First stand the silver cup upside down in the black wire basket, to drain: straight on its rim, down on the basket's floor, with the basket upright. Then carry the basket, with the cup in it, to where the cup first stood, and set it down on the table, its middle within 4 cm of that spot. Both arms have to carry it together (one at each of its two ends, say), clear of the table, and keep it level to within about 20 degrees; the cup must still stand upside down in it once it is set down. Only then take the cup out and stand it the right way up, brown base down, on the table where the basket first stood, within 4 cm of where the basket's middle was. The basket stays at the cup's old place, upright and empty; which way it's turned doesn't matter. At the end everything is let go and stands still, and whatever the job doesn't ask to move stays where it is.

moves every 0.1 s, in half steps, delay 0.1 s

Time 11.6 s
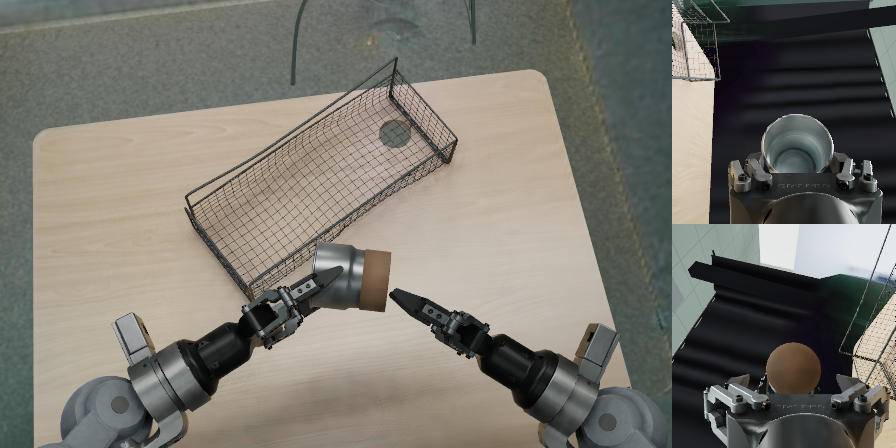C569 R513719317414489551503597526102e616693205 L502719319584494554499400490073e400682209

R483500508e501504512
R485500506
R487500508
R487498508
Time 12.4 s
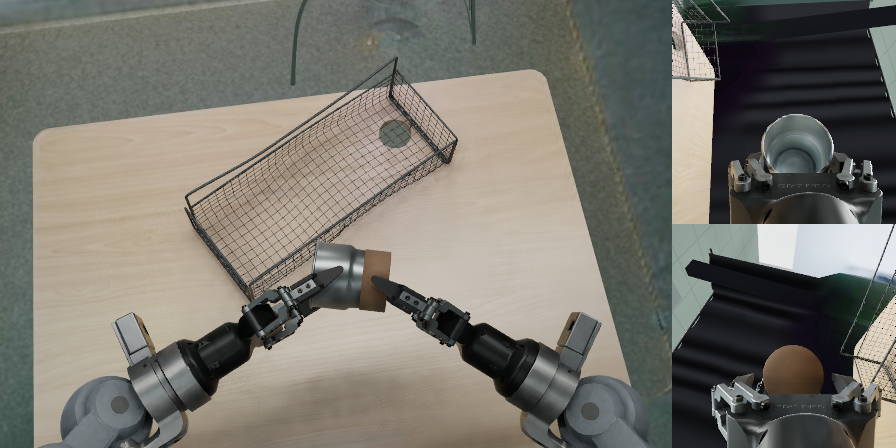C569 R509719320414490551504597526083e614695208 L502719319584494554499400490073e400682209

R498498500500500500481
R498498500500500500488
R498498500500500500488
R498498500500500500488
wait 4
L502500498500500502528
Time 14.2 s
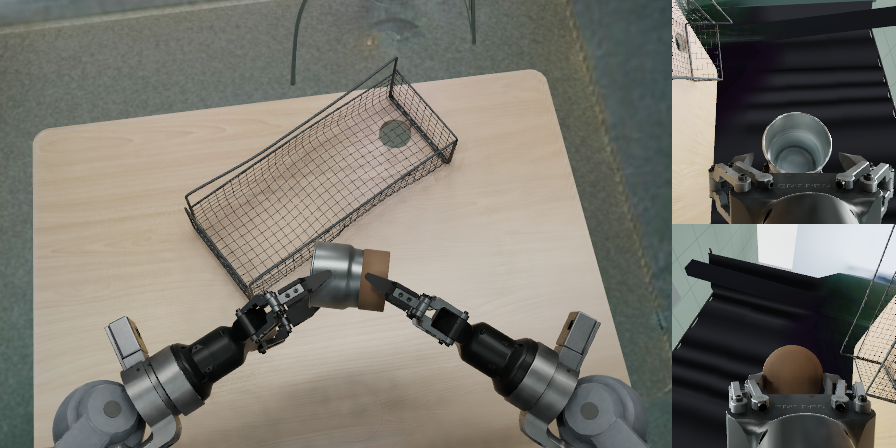C569 R508718320414490551504597526068e615695209 L499720316584496555500400492100e398679207

R519504512502496486490 L436514480489492521460
R520502515503498488490 L457504487492496515467
R505500527504496480490 L469510504490494519485
R489508537506492468490e530492552 L469520518486490529495
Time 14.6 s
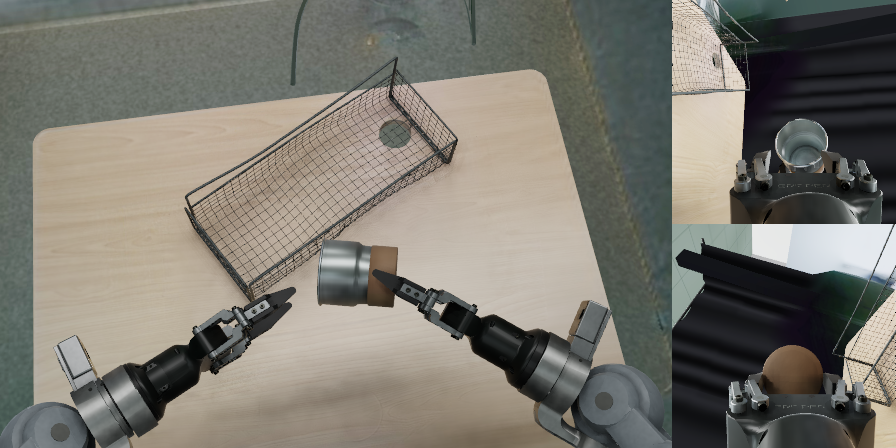C569 R511720322413498549512596526068e618693211 L487723313580511558514401500060e390667203

R486496547508490465490e534492569 L470516527486490531500
R484500544506490465490 L478514528484492528500
R485498542508490467490 L478514532484492530500
R484500544508490467490e522488579 L475514535486490531500
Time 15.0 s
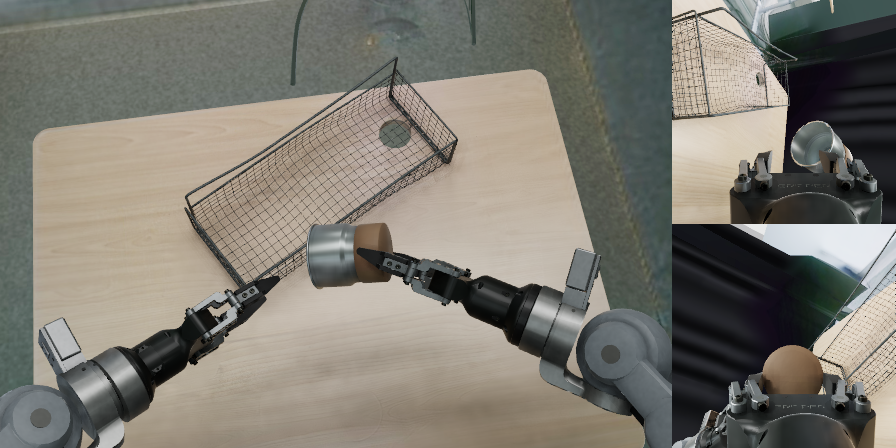C569 R508723330412519543534589531068e623692223 L481729318570536561536408514057e386661204

R484502544506490467490e525482590 L478512534486490529500
R485502542506490465490 L478514534486490529500
R482500544508490467490 L479514536486490531500
R482498546508490467490e501484591 L482516534486490531500
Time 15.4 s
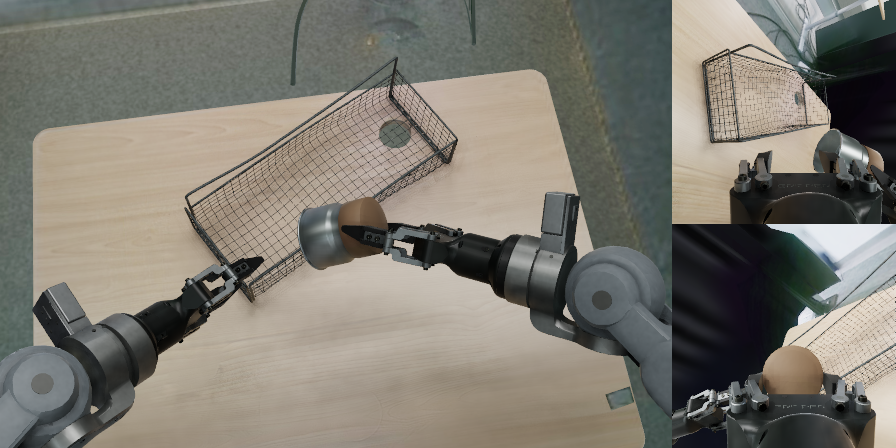C569 R505725339416540538553576537068e625690239 L474734325554559560555421528057e386662208

R482502546506492467490e500476599 L482514534486490529500
R488506547506490465490 L479516536484490528500
R484506544506490465490 L479516536484490528500e536550553
R484502548508492467490 L478520534486490529500e539552557
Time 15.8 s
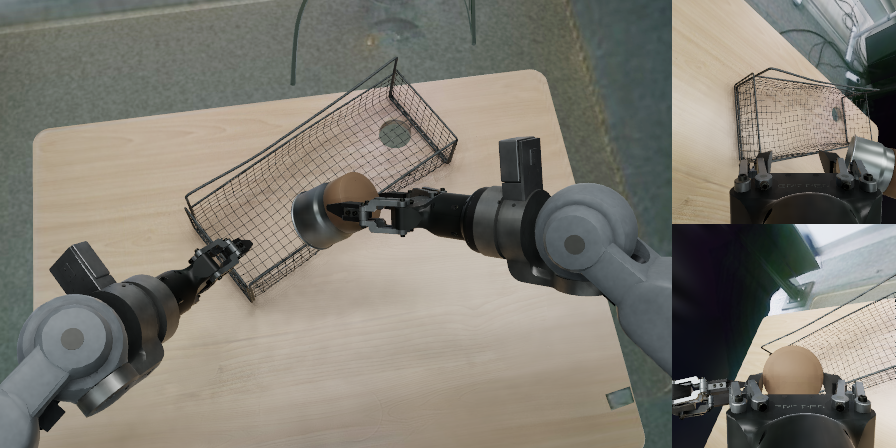C569 R502727347427559534568559544068e623686258 L469738331534576555568440541057e390669218

R484504546506490467490e497426625 L480526530484490530500
R490510549507490463490e490412628 L481528526484490530500
R493508554509490461490 L487530523484490528500
R490506551506492465490 L488536517484488530500
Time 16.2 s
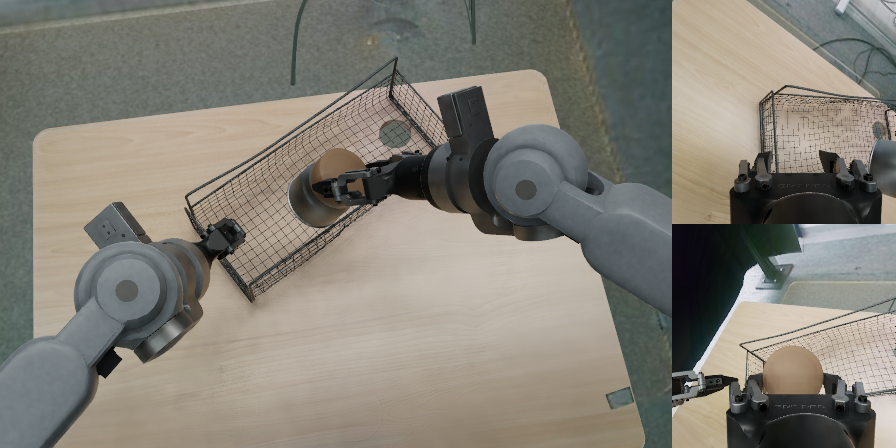C569 R499729355441574532577539551068e620673281 L465744337511587547576462552057e399678230

R486506549506492465490 L495534511487490527500
R490506547508492467490e448402596 L500528504490494519500
R494502533507494479490e462424564 L498518502493496511500
R502502532504496480490 L500506502
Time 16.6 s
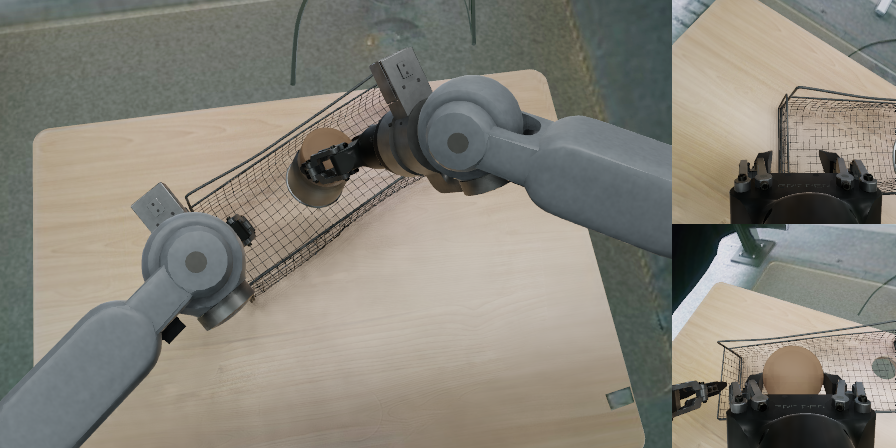C569 R496730363457584532580519557068e611657300 L464750338494592540578479560057e407683241

R501506528502496480490 L498500504e488484515
R493500527504496484490 Le484480514
R499500522504498486490 L496498503
R502504518503500488490e470454527
